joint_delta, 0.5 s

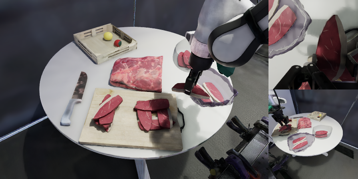R joints -3 7 5 -146 -4 153 -11, 456 20 137, 0 -2 -100, -31 95 -2, 56. Camera 227 501 606, 54 -46 -71, -62 -78 3

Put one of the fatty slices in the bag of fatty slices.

R457495439500535494628471
